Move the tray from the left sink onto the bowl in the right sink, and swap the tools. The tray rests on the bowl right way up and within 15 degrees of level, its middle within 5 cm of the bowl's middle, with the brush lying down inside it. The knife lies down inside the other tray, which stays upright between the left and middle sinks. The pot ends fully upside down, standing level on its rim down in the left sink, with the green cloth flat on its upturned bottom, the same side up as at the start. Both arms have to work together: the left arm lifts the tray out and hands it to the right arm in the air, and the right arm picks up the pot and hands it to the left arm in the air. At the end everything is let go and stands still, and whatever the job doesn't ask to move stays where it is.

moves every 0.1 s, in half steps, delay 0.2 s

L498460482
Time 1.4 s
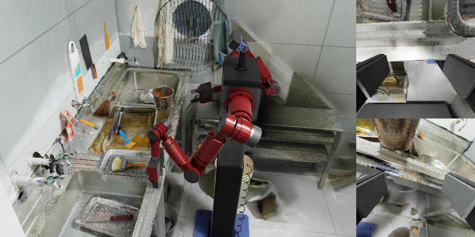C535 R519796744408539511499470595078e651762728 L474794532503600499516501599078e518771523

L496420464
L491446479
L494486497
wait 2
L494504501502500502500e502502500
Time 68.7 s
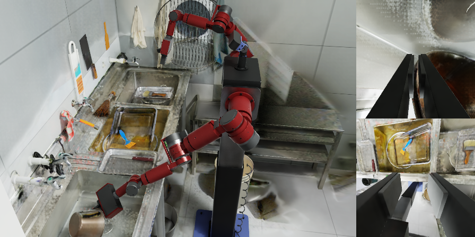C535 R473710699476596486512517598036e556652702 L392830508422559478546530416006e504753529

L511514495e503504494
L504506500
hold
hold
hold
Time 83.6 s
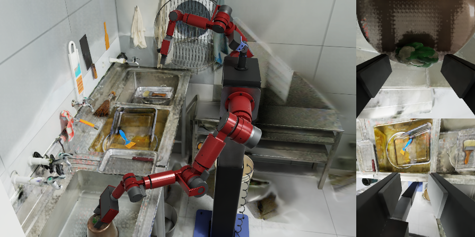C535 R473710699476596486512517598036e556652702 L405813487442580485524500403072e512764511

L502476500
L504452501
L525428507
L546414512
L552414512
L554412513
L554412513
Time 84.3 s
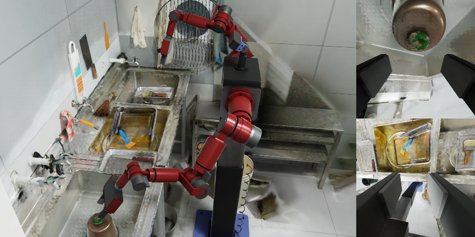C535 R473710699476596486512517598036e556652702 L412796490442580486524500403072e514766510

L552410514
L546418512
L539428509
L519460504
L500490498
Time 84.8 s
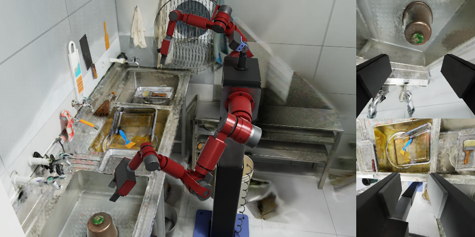C535 R473710699476596486512517598036e556652702 L427774494442580486524500403072e515765507

L500500500
hold
hold
hold
hold
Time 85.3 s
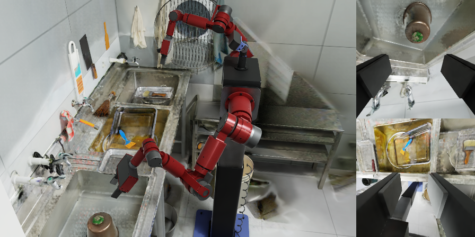C535 R473710699476596486512517598036e556652702 L428770494442580485524500403072e514764506

hold
hold
hold
hold
hold
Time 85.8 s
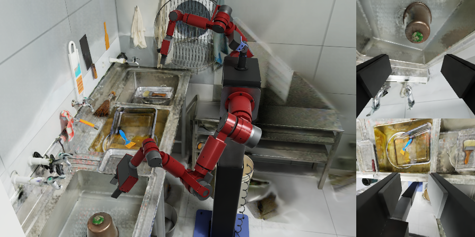C535 R473710699476596486512517598036e556652702 L428770494442580485524500403072e514764506

hold
hold
hold
hold
hold
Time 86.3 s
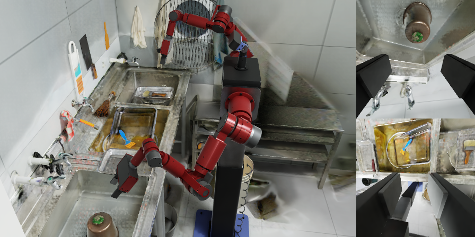C535 R473710699476596486512517598036e556652702 L428770494442580485524500403072e514764506

done
